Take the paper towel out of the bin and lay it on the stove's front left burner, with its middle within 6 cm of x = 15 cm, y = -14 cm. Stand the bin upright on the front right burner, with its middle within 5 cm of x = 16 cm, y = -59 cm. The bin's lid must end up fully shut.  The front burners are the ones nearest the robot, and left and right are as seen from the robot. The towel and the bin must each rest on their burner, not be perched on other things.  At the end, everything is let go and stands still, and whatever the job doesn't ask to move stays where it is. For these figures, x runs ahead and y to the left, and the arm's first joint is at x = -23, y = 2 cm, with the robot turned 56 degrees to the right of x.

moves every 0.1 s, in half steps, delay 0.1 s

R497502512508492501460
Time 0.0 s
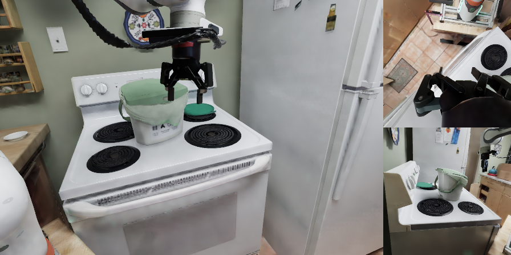C524 R492540385490598481413501550087e413464316

R494506524516486501460
R489508539528476502460
R482510551538470505460
R478508553542466505460
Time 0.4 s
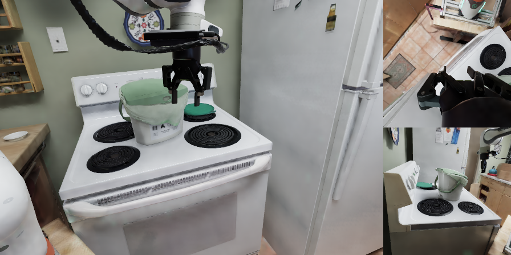C524 R492542390491599488409497542057e412464315

R476508552546464505460
R476506550546462503460
R474506552548462503461
R474506552548462503471
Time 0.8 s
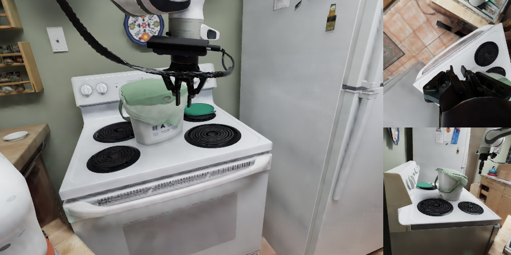C524 R490544399490599506404488524021e411464312

R474506552548462503479
R476508552546462503489
R476506552546464503500
R476506554546464503500
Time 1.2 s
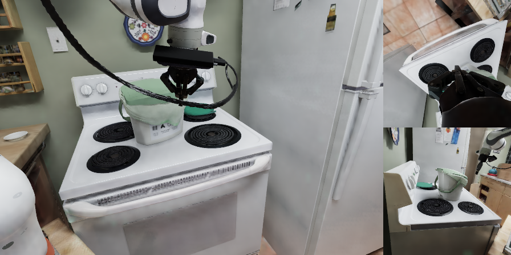C524 R488546407484596525401483502000e411464309

R478504555546464503500
R478504555546462503500
R480504557546462503500
R484506559546464503500
